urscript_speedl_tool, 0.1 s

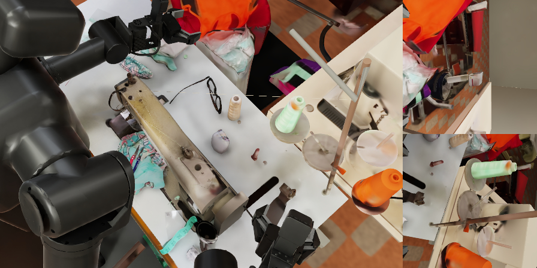R 195 806 178, 40 57 72, 88 -1 -48, 99. L -22 935 856, 84 26 48, 50 -3 -87, 107. Camera 1085, 0 90 43, 100 0 0

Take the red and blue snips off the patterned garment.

speedl(in_tool([-0.101, -0.058, -0.115, 0.05, 0.00, -0.05]), a=5) # right
rq_move(38) # right
speedl(in_tool([0.000, 0.000, 0.000, 0.00, 0.00, 0.00]), a=5) # left
rq_move(0) # left
